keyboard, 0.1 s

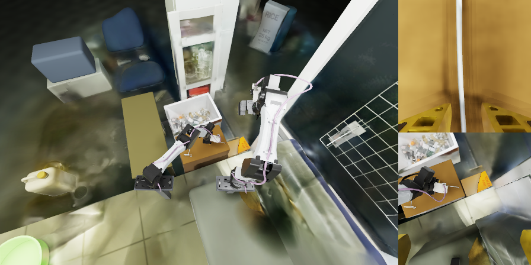R 265 629 475, 1 89 46, 100 -1 -1, 94. L 108 1245 624, 30 94 17, -17 23 -96, 25. Camera 1264, 1 87 49, 100 -1 0

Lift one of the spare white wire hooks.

L> x1
